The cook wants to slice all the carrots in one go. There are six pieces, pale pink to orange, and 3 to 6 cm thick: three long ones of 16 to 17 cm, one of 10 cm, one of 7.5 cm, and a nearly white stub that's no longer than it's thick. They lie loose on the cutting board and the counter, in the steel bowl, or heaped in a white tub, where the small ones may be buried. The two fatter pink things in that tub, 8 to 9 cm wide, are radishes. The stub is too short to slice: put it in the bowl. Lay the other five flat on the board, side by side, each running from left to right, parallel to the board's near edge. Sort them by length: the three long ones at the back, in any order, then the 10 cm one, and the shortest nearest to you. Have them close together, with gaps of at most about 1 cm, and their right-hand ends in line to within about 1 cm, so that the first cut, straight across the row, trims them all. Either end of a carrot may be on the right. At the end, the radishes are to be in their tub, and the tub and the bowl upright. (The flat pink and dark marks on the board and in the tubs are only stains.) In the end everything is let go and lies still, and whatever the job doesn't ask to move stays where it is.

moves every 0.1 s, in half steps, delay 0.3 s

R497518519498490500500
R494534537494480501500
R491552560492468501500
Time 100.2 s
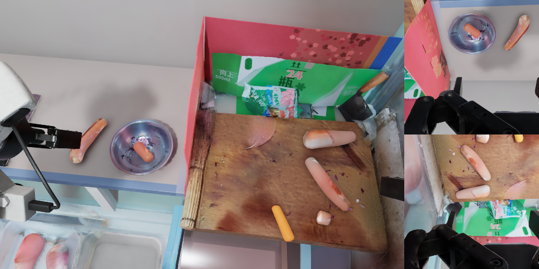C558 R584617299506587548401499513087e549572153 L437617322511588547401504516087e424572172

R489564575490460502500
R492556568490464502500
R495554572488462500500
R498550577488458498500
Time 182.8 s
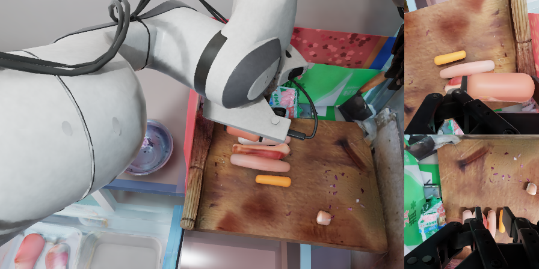C558 R600624359500600500489500401030e562551245 L524646340503600498407503536075e450548251

L528554487505486503490
L528558487505486503490
L527562490505486503490
L531572489505486503490
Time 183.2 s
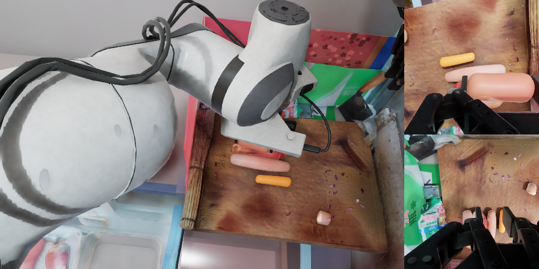C558 R600624359500600500489500401030e562551245 L531655338503600498405503532075e454550254

L521556491505488503490
L525560490505488503490
L527564490505486503490
L533572489505486503490
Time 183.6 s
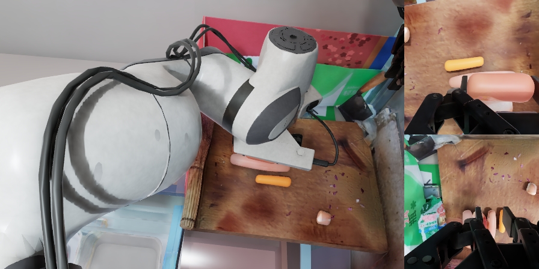C558 R600624359500600500489500401030e562551245 L535664336503600498404504528075e458551257

L523556492505488505490
L525560492505490505490
L529564493505488503490
L535572492507488503490
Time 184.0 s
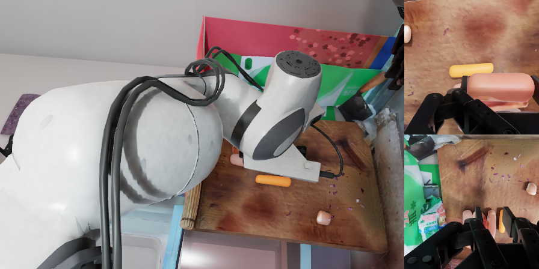C558 R600624359500600500489500401030e562551245 L540674334504600497403504523075e462554261

L530554495505490503490
L532560495505490503490
L534560499505490503490
L536564500507490503490
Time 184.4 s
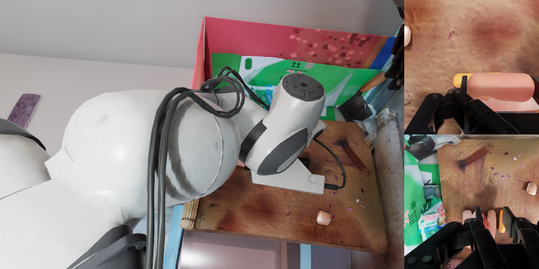C558 R600624359500600500489500401030e562551245 L544684331503600497402504519075e467558264

L529550502507492503490
L527546502505492503490
L521538505505494503490
L519532507507494503490
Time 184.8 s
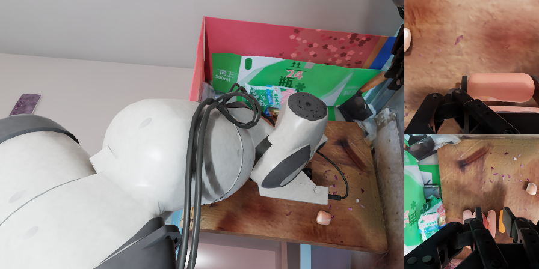C558 R600624359500600500489500401030e562551245 L549696329503600497401503515075e473563268

L517526507507494503490
L515520508507494503490
L511516508507496503490
L508514511507496503490
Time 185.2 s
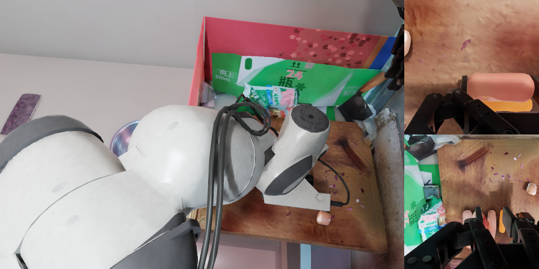C558 R600624359500600500489500401030e562551245 L551702328503600497401503514075e476566270

L506514511507496503490
L504514512507496503490
L504514512507498503490
L504508512507498503490
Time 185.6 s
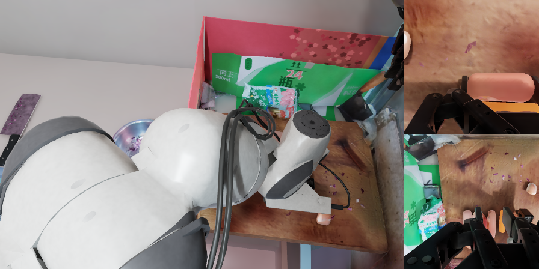C558 R600624359500600500489500401030e562551245 L553706327503600497401503513075e478569272

L504502512507498503490
L504498512507498503490
L502494510507498503490
L501496508
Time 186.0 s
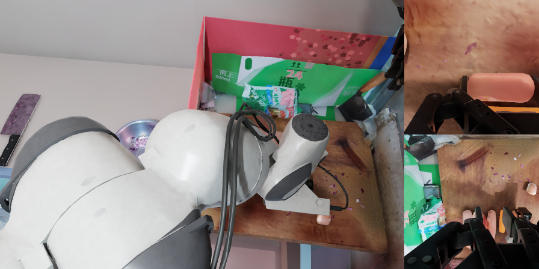C558 R600624359500600500489500401030e562551245 L553708328503600497401503513075e479570272

L501496504
hold
hold
hold
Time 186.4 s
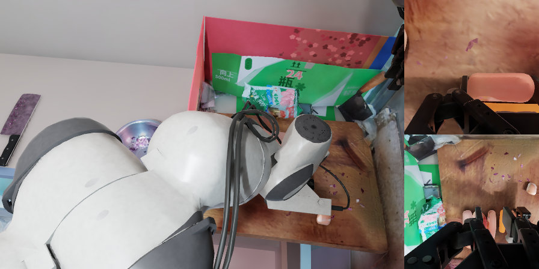C558 R600624359500600500489500401030e562551245 L554708329502600500401502512075e480570272

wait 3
L498502502
L497504507
L498504514
L501504520
L503504522
L504506524
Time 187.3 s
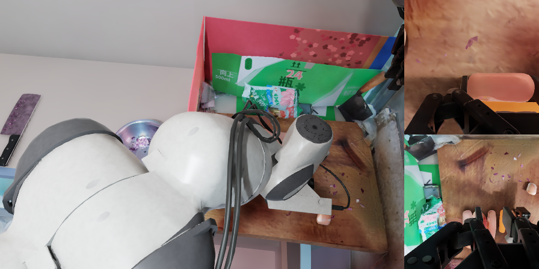C558 R600624359500600500489500401030e562551245 L553708329501600500401501512075e480570272

L503506522
L502506524
L501506520
L498506514
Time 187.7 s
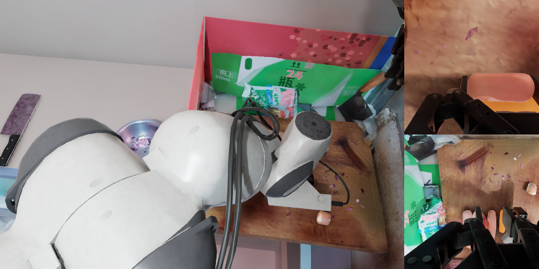C558 R600624359500600500489500401030e562551245 L554708332502600501401502511075e480571273

L497504509
L497504505494504501490
L496502503494504501490
L496502501494504501490
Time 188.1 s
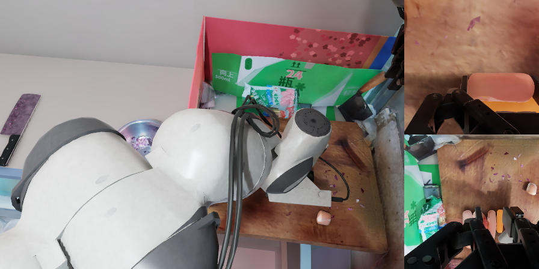C558 R600624359500600500489500401030e562551245 L554708334502600502401502510075e481572274

hold
L501502496
L503502495
L503500495
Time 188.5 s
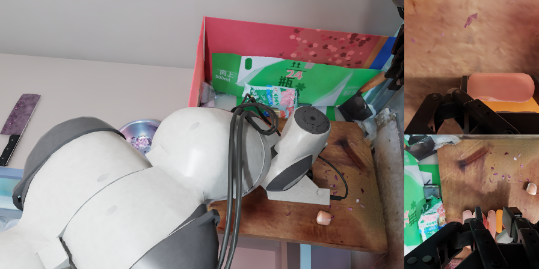C558 R600624359500600500489500401030e562551245 L554708335502600501401501511075e481572274

L503500495
L501500496
hold
hold
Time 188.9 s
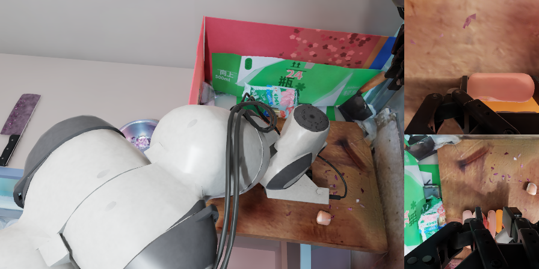C558 R600624359500600500489500401030e562551245 L554709335502600500401502512075e480573275

hold
hold
L498500500500500500514
L498500500500500500512
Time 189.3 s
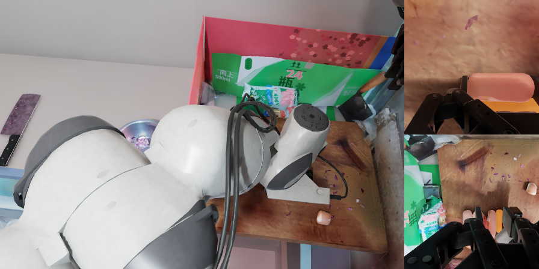C558 R600624359500600500489500401030e562551245 L554709335502600499401502512075e480573275

L498500500502500502512
L498500500502500502507
hold
hold
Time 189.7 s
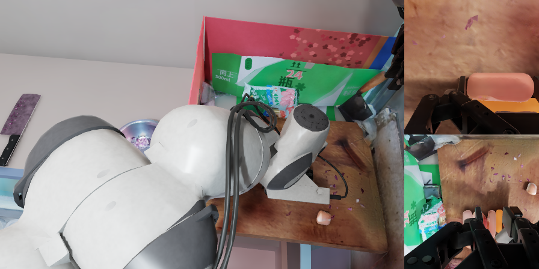C558 R600624359500600500489500401030e562551245 L554709335502600499401502512083e480573275

hold
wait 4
L498476502
L498454500
L518428483
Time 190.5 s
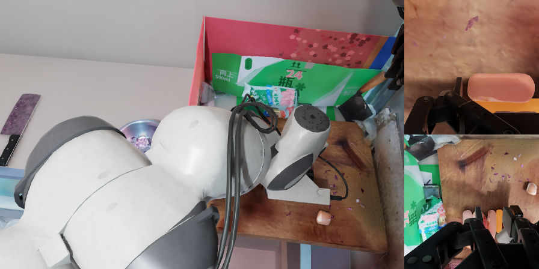C558 R600624359500600500489500401030e562551245 L554709335502600500401502512087e480573275

L537408466500500500500
L555414451
L566428441498502502500
L566448441498502502500
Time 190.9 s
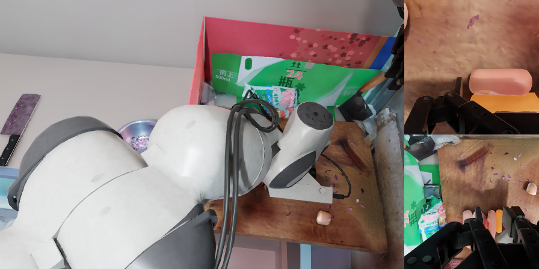C558 R600624359500600500489500401030e562551245 L555704334502600500401502513087e480571273

L568462443498504502500
L567470447
L564474454498502502500
L548480468
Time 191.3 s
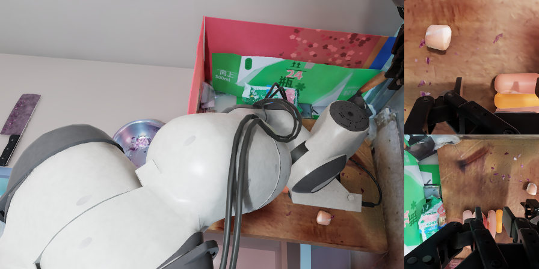C558 R600624359500600500489500401030e562551245 L565694326501600500401501515087e480568268

L545486475498500500500
L539492480
L540494482498500500500
L538496482
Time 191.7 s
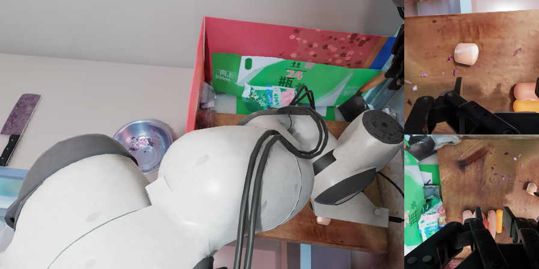C558 R600624359500600500489500401030e562551245 L572690319500600501401500517087e482568265

L534498485
L530498487
L527498490
L527498490498500500500
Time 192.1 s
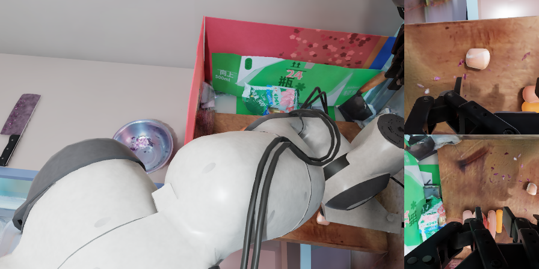C558 R600624359500600500489500401030e562551245 L577688315500600500402500518087e484568264

L527498490
L525498490
L519500495
L516502498
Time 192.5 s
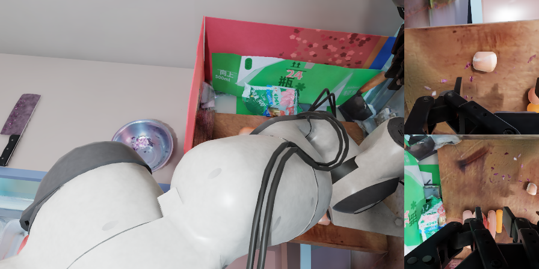C558 R600624359500600500489500401030e562551245 L580688313500600500402500519087e485569263

L512502500
L512502500
L512502500
L510502500
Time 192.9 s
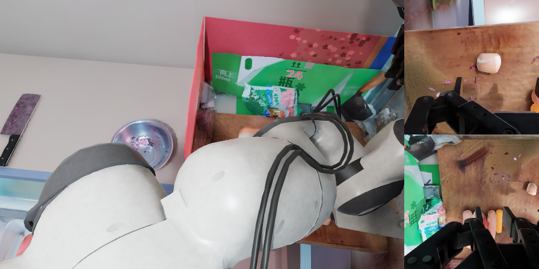C558 R600624359500600500489500401030e562551245 L581687313500600500402500519087e486569263

L506502501
hold
hold
hold
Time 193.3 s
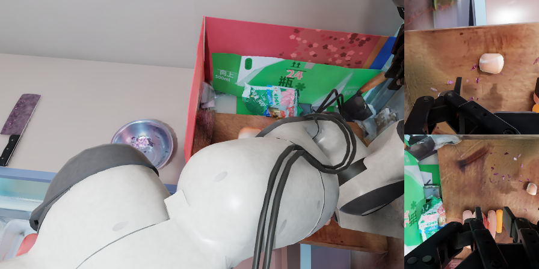C558 R600624359500600500489500401030e562551245 L582687312500600500402500519087e486570263

hold
hold
hold
hold
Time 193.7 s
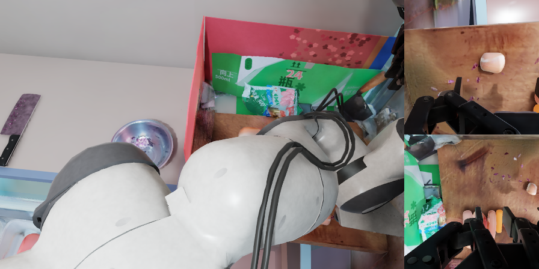C558 R600624359500600500489500401030e562551245 L583688313500600500402500518087e486571264

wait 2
L496522499500510500500
L495544497500520500500
L495564497500528500500
L498572498500530498500
L500568502499528496500
L502558502501520496500
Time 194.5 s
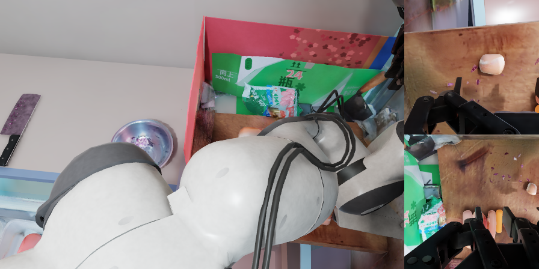C558 R600624359500600500489500401030e562551245 L582690312499600500403499522087e487572265

L503546504501514496500
L505536503501510496500
L504526501501508494500
L507524503501506494500
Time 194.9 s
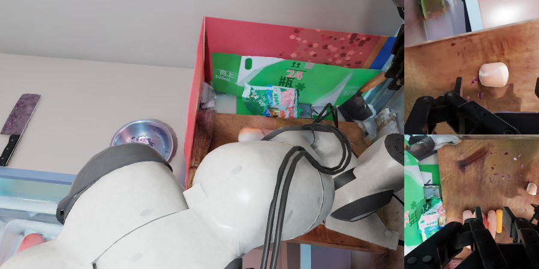C558 R600624359500600500489500401030e562551245 L581700312498600499405498532087e489575267

L505522503501506496500
L505524503501506496500
L505524503501506496500
L505520503501504496500
